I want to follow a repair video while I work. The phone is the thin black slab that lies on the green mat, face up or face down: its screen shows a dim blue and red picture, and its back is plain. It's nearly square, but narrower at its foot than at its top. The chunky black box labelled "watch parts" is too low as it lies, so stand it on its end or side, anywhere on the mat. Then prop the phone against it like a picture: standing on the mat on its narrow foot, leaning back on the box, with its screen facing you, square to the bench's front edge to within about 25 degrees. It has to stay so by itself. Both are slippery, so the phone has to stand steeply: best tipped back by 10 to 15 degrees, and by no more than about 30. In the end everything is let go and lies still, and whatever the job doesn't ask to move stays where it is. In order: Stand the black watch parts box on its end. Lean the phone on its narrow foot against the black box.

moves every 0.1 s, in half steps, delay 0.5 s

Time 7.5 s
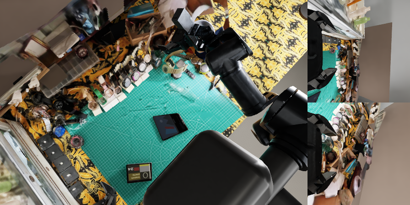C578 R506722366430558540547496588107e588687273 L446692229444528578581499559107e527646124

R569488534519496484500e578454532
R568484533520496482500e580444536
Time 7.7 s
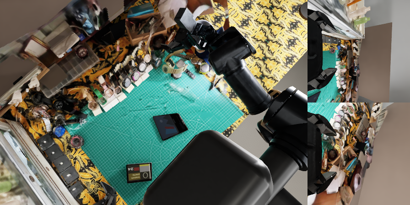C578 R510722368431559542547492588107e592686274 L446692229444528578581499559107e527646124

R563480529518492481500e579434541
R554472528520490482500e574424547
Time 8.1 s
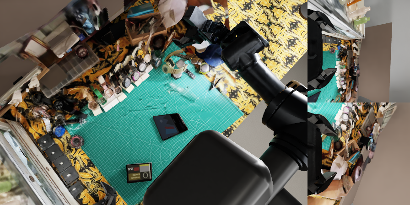C578 R521721374436560548545479587107e605680279 L446692229444528578581499559107e527646124

R516464516519484484500e547400565
R501466508516482484500e532394569
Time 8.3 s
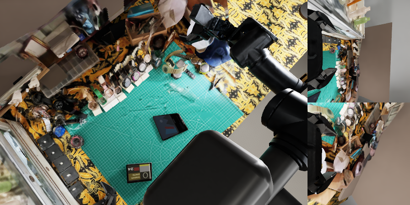C578 R528719377438560551542470586107e612674283 L446692229444528578581499559107e527646124

R483468500514478488500e516392575
R466476489511478488500e499392578
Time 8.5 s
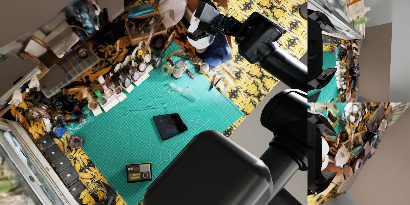C578 R532716381440559554538462584107e619667288 L446692229444528578581499559107e527646124

R454486478508478489500e480394581
R438492464506476492500e462400583
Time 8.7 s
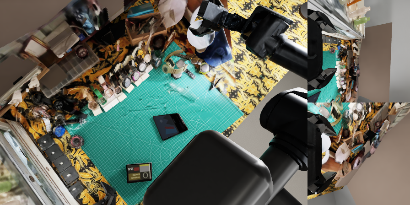C578 R535712383440558555532455583107e625657294 L446692229444528578581499559107e527646124

R428504450502476494500e442408584
R419516434496476495500e424420581
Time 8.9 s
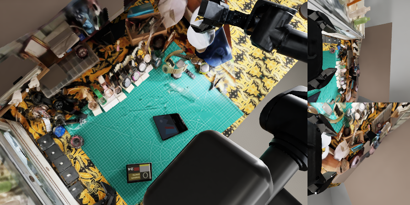C578 R534708384439558555525449582107e628647301 L446692229444528578581499559107e527646124

R412530419493476495500e407436577
R408540404491478496500e391450573
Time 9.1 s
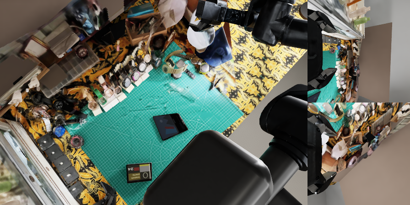C578 R530705383437557553519445582107e627636309 L446692229444528578581499559107e527646124

R411552389488480496500e378466563
R414560372483482496500e370484553
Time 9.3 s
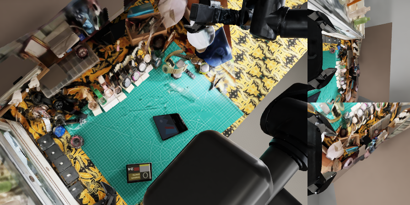C578 R523703380434557549512443582107e623627317 L446692229444528578581499559107e527646124

R420568359481482496500e364502541
R428572348481484496500e360518529
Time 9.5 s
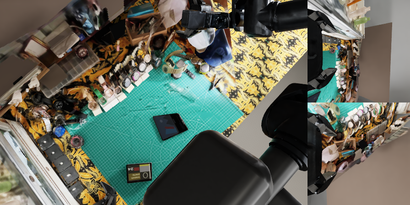C578 R515705374431558544506444583107e615619325 L446692229444528578581499559107e527646124

R441578340479488495500e360532515
R450576331477492494500e364544503
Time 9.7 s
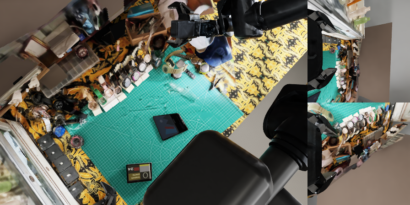C578 R505708365429559538501447585107e604615332 L446692229444528578581499559107e527646124

R462574324476492493500e370554487
R473568318476494493500e378560476
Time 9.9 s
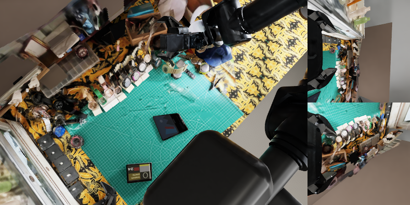C578 R497713353427561531497452588107e591613337 L446692229444528578581499559107e527646124

R488564318477496491500e386564464
R498556318478496490500e396566454
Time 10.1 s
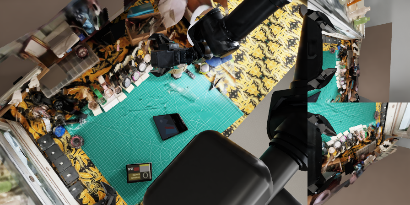C578 R490720339427564524493458590107e577615340 L446692229444528578581499559107e527646124

R506548324478498490500e407566448
R513538328480500491500e416564442
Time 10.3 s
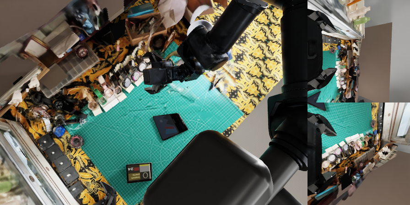C578 R485727323428566519492465593107e564619340 L446692229444528578581499559107e527646124

R522532340481500489500e429560438
R526524350484498489500e439554438
